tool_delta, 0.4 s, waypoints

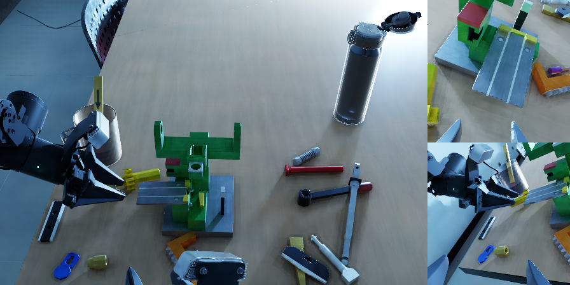R -69 473 295, -45 11 89, 76 56 32, 59. L -159 532 501, 83 56 7, 21 -19 -96, 38. Camera 600, 0 65 76, 100 0 0

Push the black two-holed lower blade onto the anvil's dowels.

R461468508488504513501 L487498482517485476499
